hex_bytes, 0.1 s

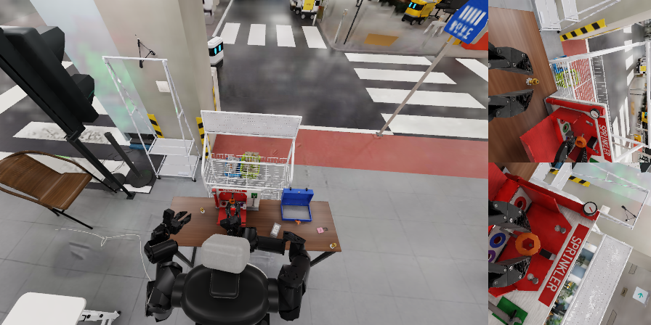R -63 1138 560, -10 9 99, 88 -45 13, 41. L -335 1111 466, 34 57 74, 91 0 -42, 26. Camera 1357, 1 79 62, 100 -1 0

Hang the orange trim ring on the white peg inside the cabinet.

7EC8018127FD7F7804FFF800800800800800800BC7
